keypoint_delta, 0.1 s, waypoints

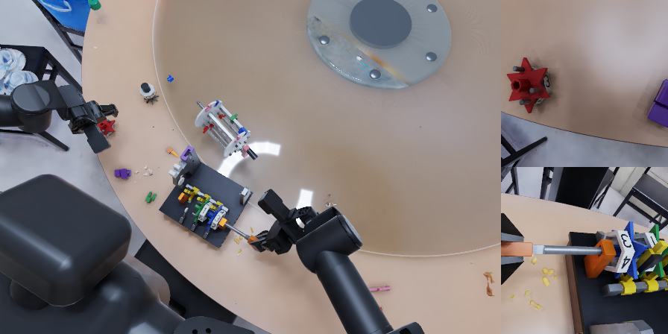R 20 897 60, -64 76 -14, 44 51 74, 14. L -493 912 443, -15 96 23, -86 -1 -51, 106. Camera 1010, 0 95 30, 100 0 0

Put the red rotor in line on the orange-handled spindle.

R500501500505505512492491491 L493519507504501496491501500
